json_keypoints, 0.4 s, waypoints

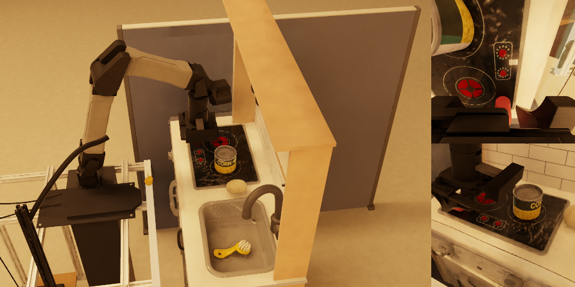R 337 126 95, -1 13 -99, -100 1 1, 62. Camera 229 -1079 1074, 11 75 -65, 99 -14 0
{"arm": {"points": [338.4, 110.5, 213.5, 378.2, 126.1, 94.1, 296.2, 126.8, 95.0]}}

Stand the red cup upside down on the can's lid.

{"arm": {"points": [338.1, 111.9, 211.7, 376.7, 126.5, 92.1, 296.6, 126.8, 93.1]}}
